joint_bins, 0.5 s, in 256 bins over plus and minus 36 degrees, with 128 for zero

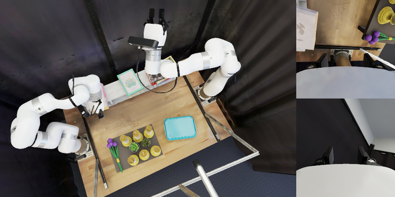R joints -53 -5 39 79 232 105 51, 299 -195 785, 65 -36 67, -74 -52 44, 49. L joints -32 -35 44 61 8 103 -184, 96 287 330, -29 23 -93, -95 -19 25, 73. Camera -294 112 1481, 29 -13 -95, -41 -91 0

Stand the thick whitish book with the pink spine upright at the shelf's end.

128 129 128 129 127 130 128 145 141 166 109 139 138 139 94 212
